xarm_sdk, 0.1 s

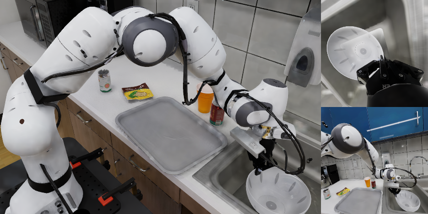R 561 -366 -25, -7 -9 -99, 32 94 -11, 6. Camera -140 -603 724, 56 59 -58, 72 -69 0
arm.set_servo_cartesian([561.5, -366.4, -25.4, -173.7, -2.0, 160.7])
arm.set_gripper_position(58)

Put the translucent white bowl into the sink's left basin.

arm.set_servo_cartesian([571.2, -372.3, -48.0, -174.3, -0.1, 159.8])
arm.set_gripper_position(0)
